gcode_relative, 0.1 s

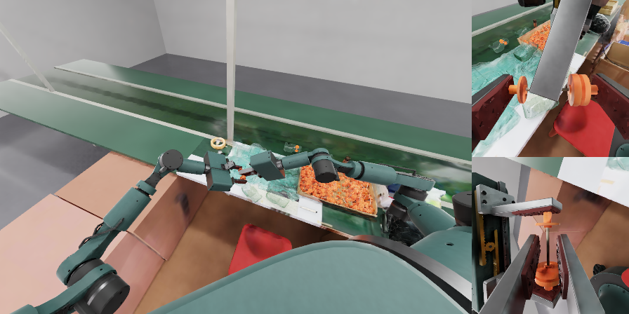R 506 -208 261, 43 73 -54, -6 -57 -82, 13. L 506 -197 259, -11 -88 -47, -99 13 -1, 62. Base. Head -21 47. Camera 158 -23 769, 63 -27 -73, -36 -93 3

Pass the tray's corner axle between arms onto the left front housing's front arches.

T1 G91 G1 X-2.4 Y-4.5 Z2.9 A0.0 B0.0 C0.0 S13.2
T2 G91 G1 X0.0 Y0.0 Z0.0 A0.0 B0.0 C0.0 S55.6
